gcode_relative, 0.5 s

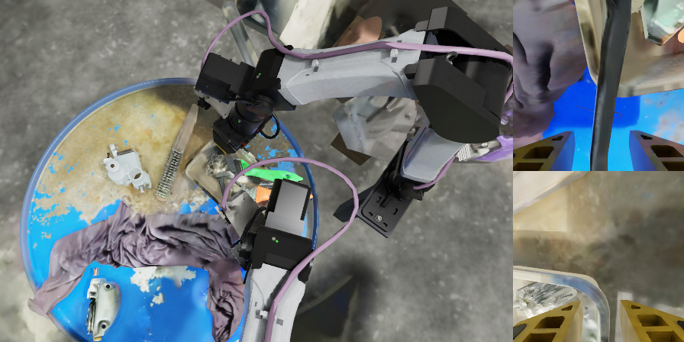R 331 -168 36, 18 25 -95, -5 -96 -26, 24. L 162 -36 51, 16 -4 -99, -25 -97 -1, 36. Camera 164 10 742, 12 -22 -97, -79 -61 4

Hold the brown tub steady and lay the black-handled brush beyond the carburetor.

T1 G91 G1 X-0.1 Y0.9 Z0.2 A0.2 B-0.2 C-0.1 S0.0
T2 G91 G1 X0.1 Y-2.3 Z0.1 A-0.3 B0.1 C-0.3 S0.0
